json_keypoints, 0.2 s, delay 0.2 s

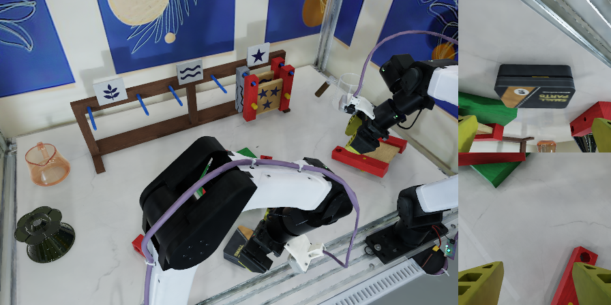R 226 -271 140, 33 44 -83, 77 -63 -3, 55. L 104 52 70, 37 28 -89, -59 81 1, 92. Camera -200 257 693, 65 -29 -70, -41 -91 0
{"right": {"points": [186.2, -324.2, 240.3, 197.2, -247.2, 141.5, 255.0, -294.5, 139.4]}, "left": {"points": [59.2, 18.8, 176.2, 70.4, 97.6, 70.2, 136.9, 6.9, 69.5]}}

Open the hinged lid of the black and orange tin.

{"right": {"points": [186.0, -324.1, 240.4, 196.9, -247.1, 141.7, 255.0, -294.5, 139.6]}, "left": {"points": [64.5, 16.8, 165.1, 73.8, 97.9, 60.6, 142.5, 8.4, 58.2]}}
